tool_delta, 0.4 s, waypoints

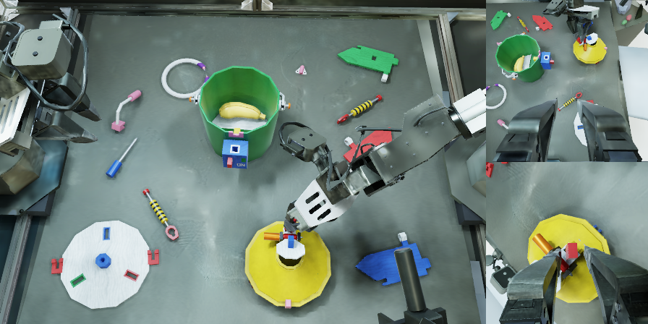R 81 749 254, -51 86 -5, 67 43 60, 24. L -206 529 312, 63 78 -2, -3 -1 -100, 25. Camera 836, -1 90 44, 100 1 0

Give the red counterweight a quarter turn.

R502497500501501500501 L499500500500500500501
